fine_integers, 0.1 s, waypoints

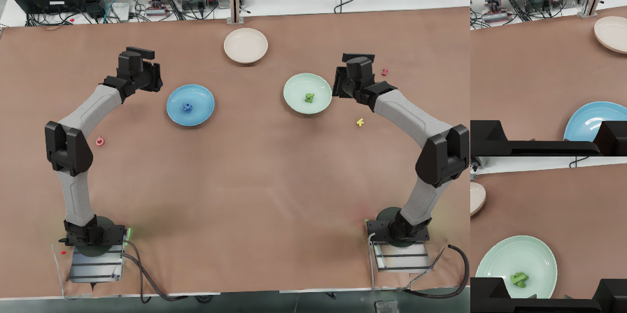R 495 -359 138, 76 0 -65, -3 -100 -4, 36. L 560 330 117, 73 -24 -64, -29 -96 3, 37. Camera -106 6 1023, 36 2 -93, -1 -100 -3
49502,-35945,13772,-28312,760,-12954,3601,55951,32976,11681,26935,-3790,12493,3750

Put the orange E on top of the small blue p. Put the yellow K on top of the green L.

45418,-42897,13772,-29572,7353,-12644,3637,58047,40952,13681,28510,35,12762,3754
